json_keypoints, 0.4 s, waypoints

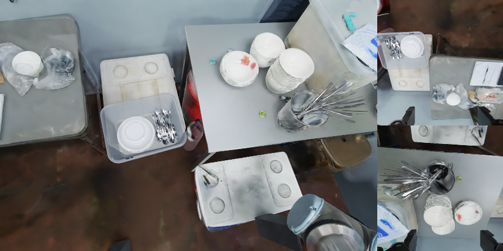R 372 -451 427, 49 1 -87, 0 100 1, 88. L 392 446 434, 49 -1 -87, -2 100 -2, 88. Camera 259 88 701, 31 -18 -93, -22 -97 11
{"right": {"points": [313.8, -451.6, 532.3, 372.1, -504.7, 427.1, 372.1, -397.1, 427.8]}, "left": {"points": [333.5, 446.8, 538.5, 390.8, 499.4, 432.4, 393.1, 391.9, 434.9]}}

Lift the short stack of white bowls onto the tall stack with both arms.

{"left": {"points": [451.8, 333.1, 569.2, 495.2, 361.7, 448.4, 519.9, 262.4, 481.7]}}
